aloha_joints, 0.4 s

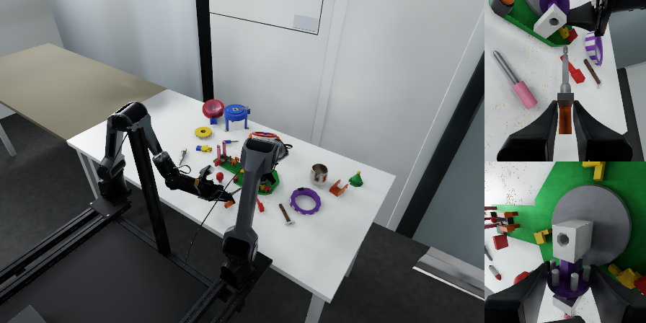R joints 15 120 -75 43 49 -11, 379 -85 54, 3 51 -86, -6 -86 -51, 48. L joints -74 110 -40 -39 -39 -40, 205 -83 65, 58 -60 -56, -3 -70 72, 17. Camera -458 -636 948, 63 45 -63, 59 -81 1
[-1.284, 1.926, -0.697, -0.687, -0.687, -0.702, 0.17, 0.265, 2.097, -1.311, 0.758, 0.853, -0.190, 0.48]

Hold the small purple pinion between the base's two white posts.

[-1.294, 2.009, -0.704, -0.761, -0.824, -0.672, 0.02, 0.265, 2.097, -1.311, 0.758, 0.853, -0.190, 0.36]
